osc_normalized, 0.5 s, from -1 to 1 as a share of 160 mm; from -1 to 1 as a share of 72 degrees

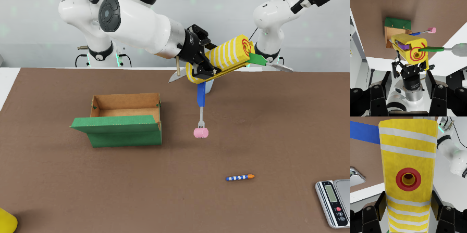R 478 77 372, -32 71 -63, -93 -10 37, 68. L 447 237 529, 15 -66 -74, 97 24 -1, 55. Camera 1064 -33 896, -59 -1 -81, -1 100 0

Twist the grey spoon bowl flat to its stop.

[0.105, 0.013, -0.044, 0.018, -0.032, 0.030, 0.36, -0.003, 0.001, 0.002, 0.000, 0.003, -0.001, -0.26]
